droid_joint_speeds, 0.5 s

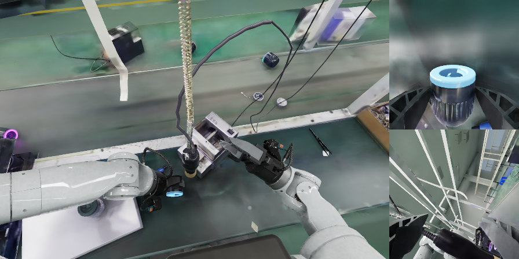R joints -131 -59 102 -136 108 32 27, 296 -94 260, 56 74 37, 40 15 -90, 78. L joints 145 41 -121 -133 21 -13 -27, 263 72 34, 4 -40 -91, 9 91 -40, 57. Camera 100 26 726, 48 -8 -88, -17 -99 0

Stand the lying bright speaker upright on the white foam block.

[0.00, 0.00, 0.00, 0.00, 0.00, 0.00, 0.00, 0.00, -0.28, -0.56, 0.19, -0.06, -0.34, -0.14, -0.05, 0.79]
